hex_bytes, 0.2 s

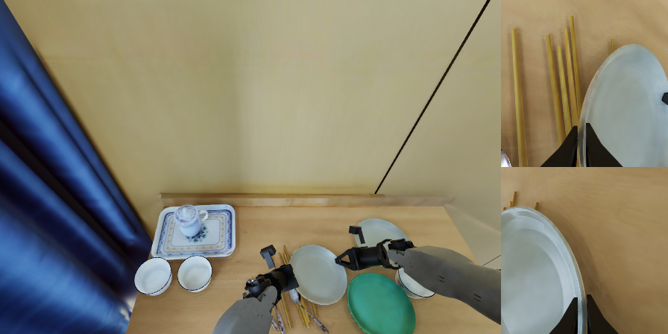R 303 854 357, -67 72 20, 73 58 35, 7. L 122 841 308, 46 72 52, 81 -58 10, 7. Base. Camera 878, -1 73 69, 100 1 0

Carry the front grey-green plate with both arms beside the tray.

8117FE7EE7F98007FFFFF8188147F1800800800FFF800800800
